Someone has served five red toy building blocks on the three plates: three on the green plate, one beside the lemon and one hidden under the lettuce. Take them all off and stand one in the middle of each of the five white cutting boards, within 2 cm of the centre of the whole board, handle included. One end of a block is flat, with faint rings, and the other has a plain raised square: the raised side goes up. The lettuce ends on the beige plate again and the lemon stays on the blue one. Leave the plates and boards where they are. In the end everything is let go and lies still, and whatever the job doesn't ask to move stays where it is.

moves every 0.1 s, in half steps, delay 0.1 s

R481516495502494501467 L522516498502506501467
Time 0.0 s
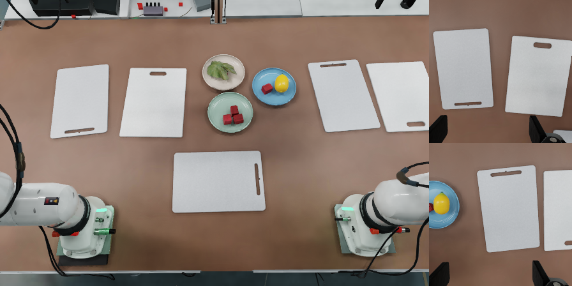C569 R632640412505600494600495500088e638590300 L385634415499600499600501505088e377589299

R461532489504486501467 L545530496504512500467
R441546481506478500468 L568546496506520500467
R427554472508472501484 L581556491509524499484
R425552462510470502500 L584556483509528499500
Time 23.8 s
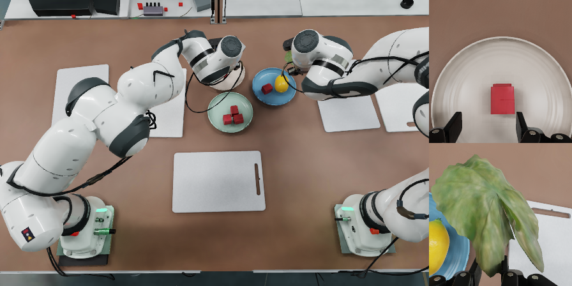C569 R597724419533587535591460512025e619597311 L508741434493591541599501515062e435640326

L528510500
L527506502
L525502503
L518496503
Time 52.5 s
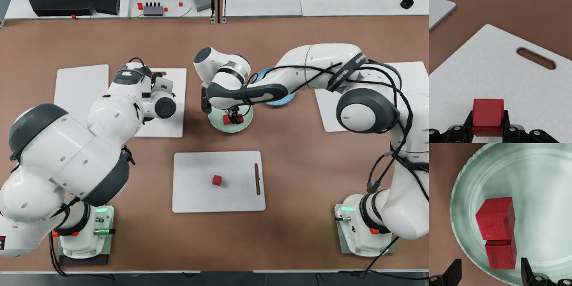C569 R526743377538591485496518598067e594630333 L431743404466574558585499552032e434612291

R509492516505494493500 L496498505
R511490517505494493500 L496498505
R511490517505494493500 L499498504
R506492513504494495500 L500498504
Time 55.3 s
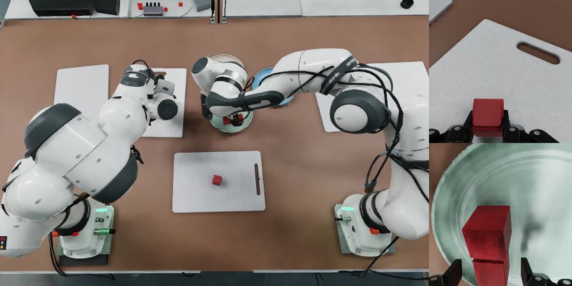C569 R527751378543590490487517598059e592635334 L431748405465574558586501551032e437616294

R506500502502500501460 L501512503501498498535
R508498501503500499465 L501478503502498501535
R506498500503500499466 L502442501500500500528
R506500500503500499466 L501428498500500500514
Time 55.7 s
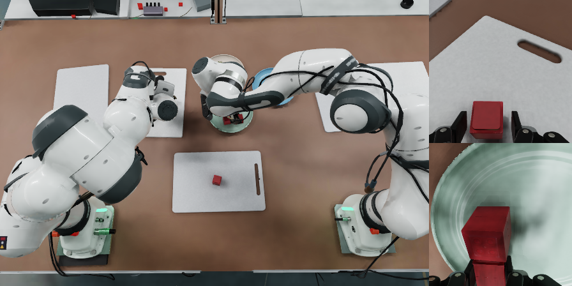C569 R527751378542590490487517598034e592634334 L431749406465574558585500552059e438617293

R508474501503500499466 L505388487
R508448501 L512358475
R524428505500500506490 L530354456493506502500
R538412506499498513490 L544368438491510501500
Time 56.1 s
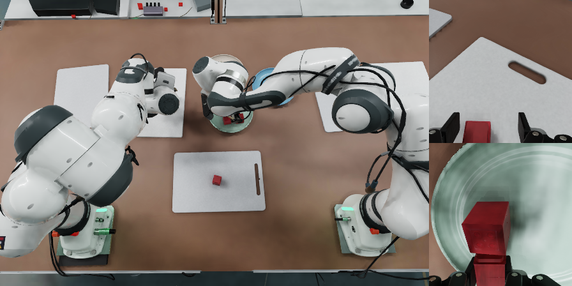C569 R528749379542590492487515598032e594632334 L434736410464571561585497553067e434612290

R557414507496496522490 L551402423487514499488
R573424505493496529490 L552432417487514501488
R584440498491496533490 L555454420488516504488
R590450494491496535490 L556464427490516505500
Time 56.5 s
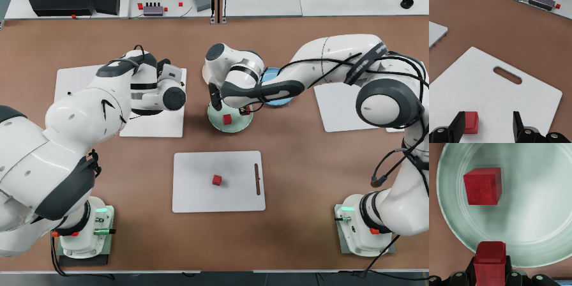C569 R535739384533594494483512598032e603621332 L444721404468572562587496550055e422600284

R589460492491496535490 L558470433492516505500
R585464492491496535490 L563472437493516506500
R579468494491496535490 L568474441493516506500
R575468499491496535490 L574474441493514506500
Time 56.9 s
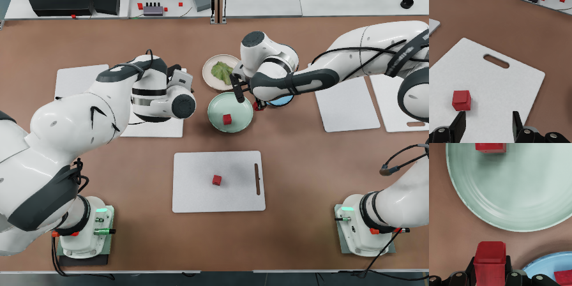C569 R550735387518598492478512597032e619608328 L455718396472573562589497545055e418597281

R573472505493496536490 L574478441494514504500
R570472508493496536490 L574480441494512504500
R569474510493496536490 L574484441494512504500
R568474513493496536490 L574486443493510506500
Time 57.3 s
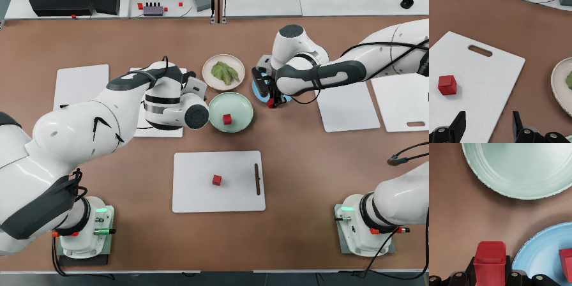C569 R564735388502599489473511596032e630602324 L468717389475573564592497539055e418598279

R564474516493494536490 L573486445495512507500
R563474520494494536490 L574486447495512507500
R560474521494496538490 L573488451497512507500
R559474525494496538490 L574492454499512508500
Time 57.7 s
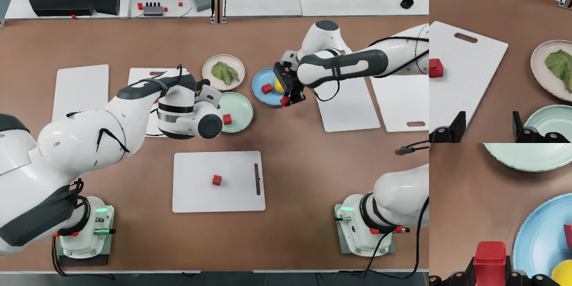C569 R578735391486598484468511594032e639599321 L481716381480574564594496534055e419598278

R558474527494496538490 L574498458500512511500
R555472530494496538490 L576504459500512511500
R553472529491496539490 L575512461500510511500
R549472530488494541490 L574516464501510509500
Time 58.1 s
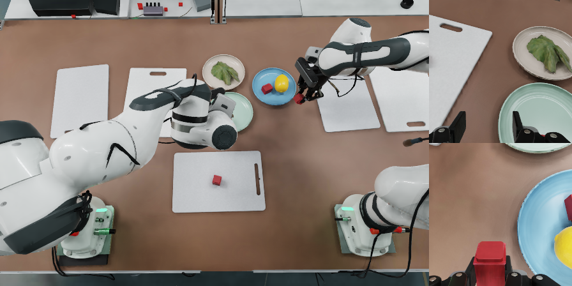C569 R593735393472594481465508593032e648599319 L493717373483575564595496529055e423601275

R545474535488494542490 L573524468501510509500
R540476541489494545490 L570528469501512509500
R536476551487494549490 L567536472501512509500
R537474555487496551490 L566540474501512509500
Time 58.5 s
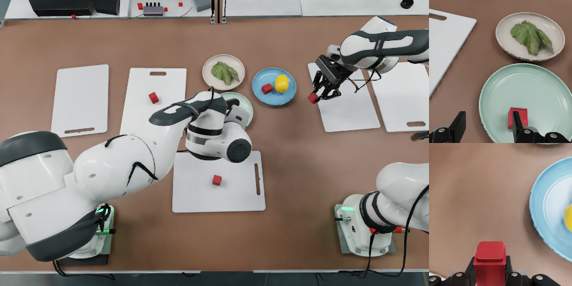C569 R607734394462589476460508591032e656600319 L505722366486574565597497525055e430606272

R539476560486496552490e587570553 L560552485501510509500
R543478562486496552490 L555560496502510507500
R546484565487496551490 L537568515500508506500
R546488565487496551490 L521572530500506506500
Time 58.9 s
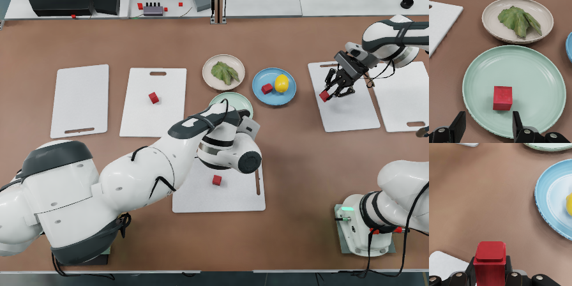C569 R619734396449580469456507590032e666607323 L513731363487574566598498521055e437614271

R547494566487498551490 L510548530500504504500
R552500565487498549490 L507522522
R556508565487496549490 L507496509
R559514564488496547490 L509482499
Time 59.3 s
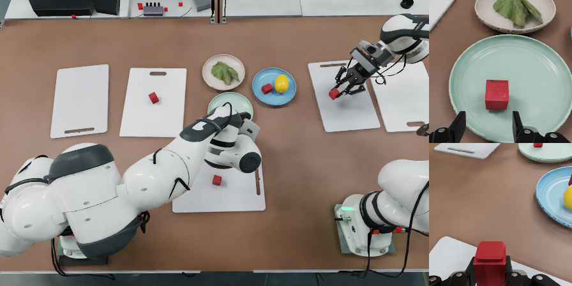C569 R629736399437568462454506588032e676617329 L514741367486573567598500521055e443621273

R538510556492496538490 L507478494
R537516553494496532490 L502482494
R534516545493494529490 L493486495
R535514542494494528490 L489490496
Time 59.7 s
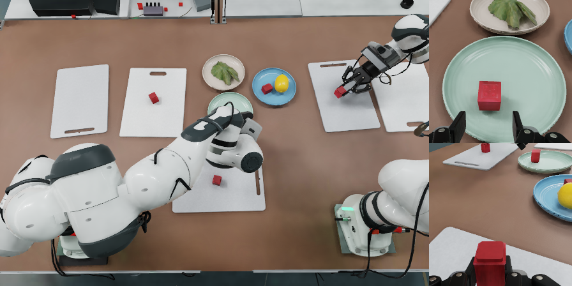C569 R637739403428555459452503588032e684631334 L517740367488573567598499519055e443621273

R528510539496494522490 L487492495
R524512537497496518490 L487496495
R519510535498494516490 L489500496
R516508532499494514490 L491504495
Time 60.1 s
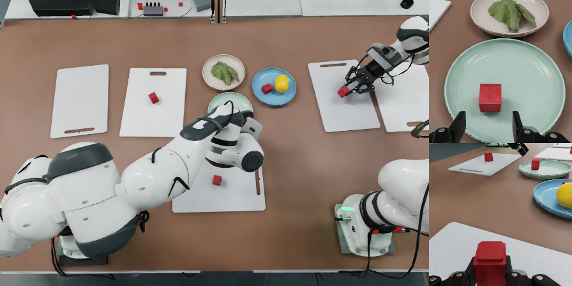C569 R642742405424548457452502588032e687641337 L516739367487573567598500519055e443620273

R516506530499494514490 L493504495
R514508529499494513490 L498504495
R515508527499494513490 L499502497
R514508525499496513490 L503500499
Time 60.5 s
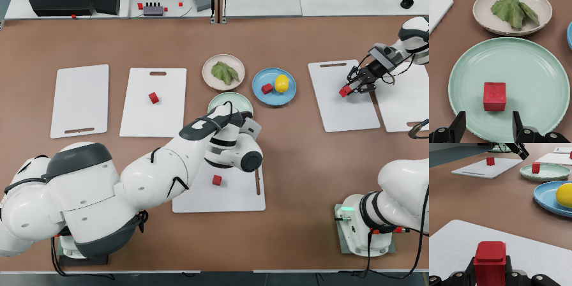C569 R644743407422544455451502587032e688647339 L515739366486573567598501519055e442620273

R512508524499496513490
R507506520500496511490
R504502519501496509490
R500500517502496507490
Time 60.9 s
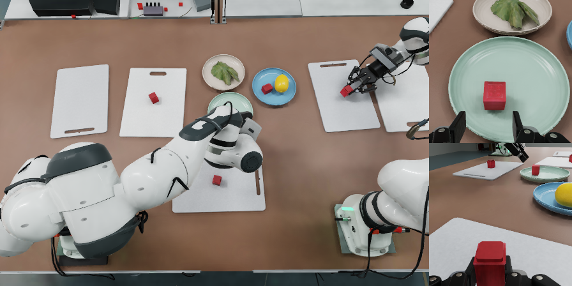C569 R646744408421542455451502587032e688651340 L515739366486573567598501519055e442620273

R498498516502496505490
R498496516502496505490
R499496514502496505490
R502498518502496505490
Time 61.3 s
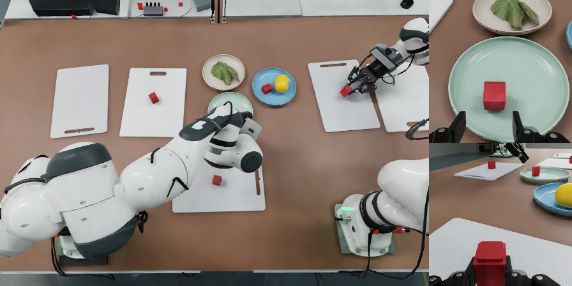C569 R646744407421541454450501586032e688652341 L515739366486573567598501519055e442620273

R505500519
R512500520
R513498516
R512494509
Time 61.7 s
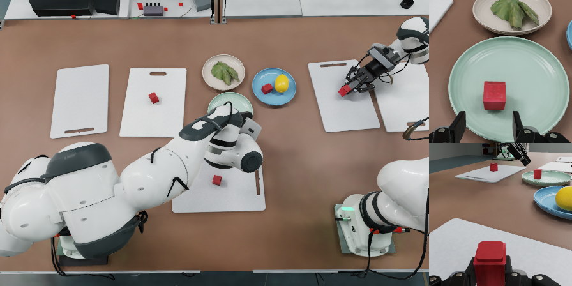C569 R645745409421539452448500586032e687655343 L515739366486573567598501519055e442620273

R507494503
R503494499
R499496497
R498496495
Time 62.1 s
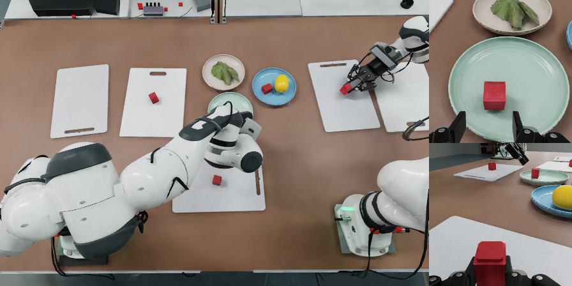C569 R646744410421540453449499586032e687656343 L515739366486573567598501519055e442620273

R498498495
R498498495
R498498495
R498498495
R498498495
R498496495
R499496497
R501496498
R501496498
R502496501
hold
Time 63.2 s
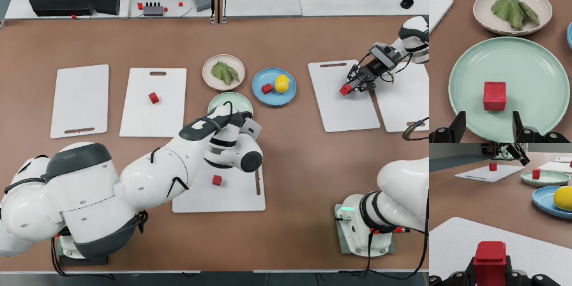C569 R646744410421539453448500586032e687656343 L515739366486573567598500520055e442620273

hold
hold
hold
R499504502
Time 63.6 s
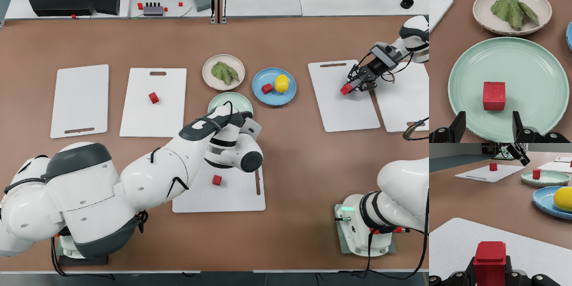C569 R646744409421540453448500586032e687655342 L515739366487573567598500519055e442620273

R499504502
R499502502
R499502502
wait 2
R501514503 L503504499
R504526506 L507508498
R505538508 L504520512
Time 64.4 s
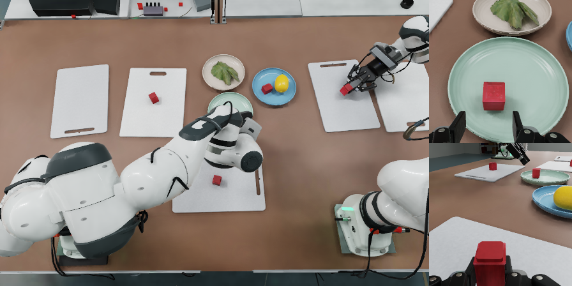C569 R646744410421540453449500586032e687655342 L515739366487573567598500519055e442620273

R505548510 L501534526
R502546511 L497546542
R501542513 L496554550
R501534515 L496552548
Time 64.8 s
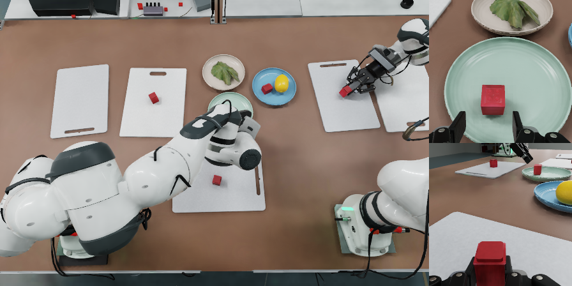C569 R647748409421540453449500586032e687657343 L515742370487573567598500519055e444622274

R502526516 L499546540
R502520516 L502534527
R501518515 L505522515
R501518513 L507514505
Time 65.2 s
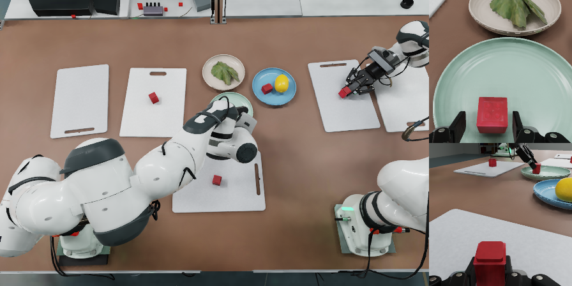C569 R647749409421540454449499586032e687659343 L513748376487573567598500520055e447626278

R499518513 L506508500
R502518511500500500535 L507508498
R505510510500500500535 L505508498
R508480512503502499535 L503508499
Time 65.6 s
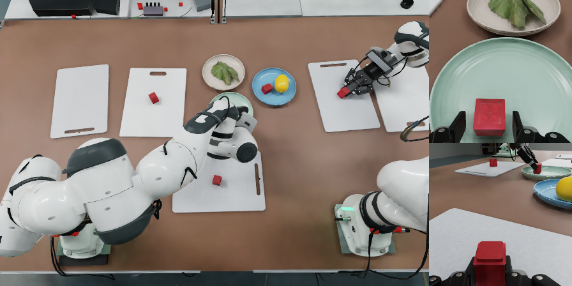C569 R646751409421539452448500586035e686661344 L514748377487573567598500520055e447627278

R509446510503502499528 L503508499
R511432511503502499515 L503508499
R498408510505502493500 L503508499498500499460
R484392507507504488500 L502506501500500500460
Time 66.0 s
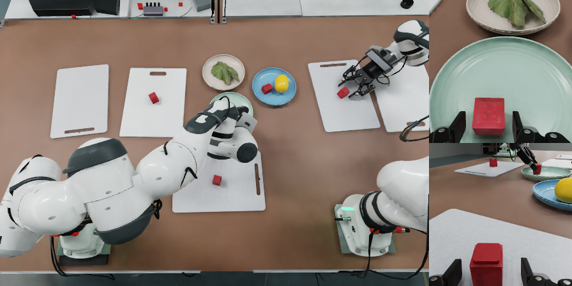C569 R645749411422540452448499585067e685660344 L514749377487573567598500520055e447628278

R476396501506506485500 L500504500500500500460
R457402496509508478500 L500502500500500500461
R443414491510510474500 L500500500500500500468
R428426487513510471500 L500502500500500500468
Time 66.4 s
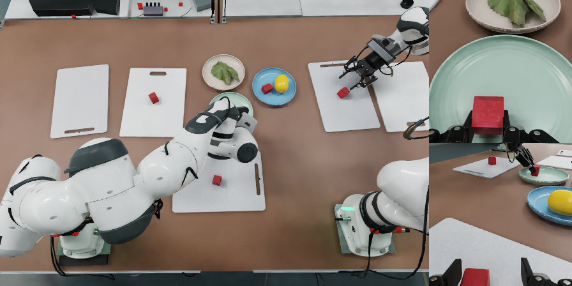C569 R641738414425548454446497584067e684648342 L514749377487573567598500520032e448628278

R421434482514512469500 L500502500500500500468
R417444481513512466500 L497472501
R417450481513514466500 L495442502
R417460481513514466500 L474422505494504500490
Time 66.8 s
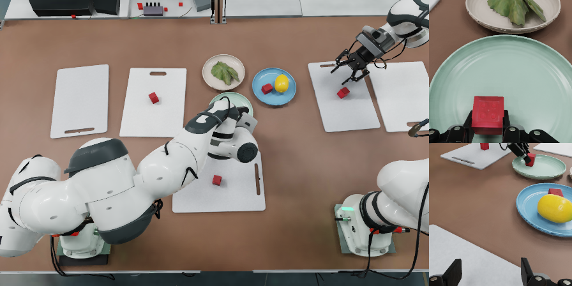C569 R629732415433562459446497584067e679632339 L514749377487573567598499520032e447627279

R418466485516514465500 L450406506487508499490
R417472487516514465500 L421410504478512500490
R419474488516514465500 L399422499473516498490
R423478489516514465500 L386440496471518497490
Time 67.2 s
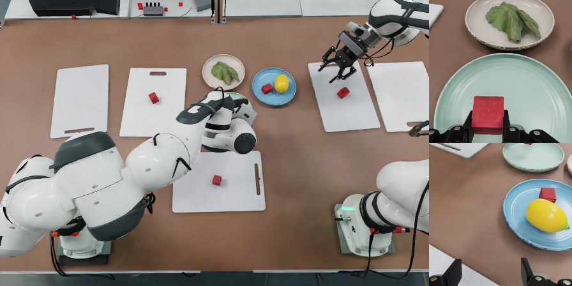C569 R615729416442575466447497585067e671620335 L512740380490576565599499517032e443621281

R426482491516514463500 L381452492468520498490
R430486492517514462500 L380464488470520499490
R434488494517512462500 L384470483470522499490
R438492495518512460500 L390476481470522499490
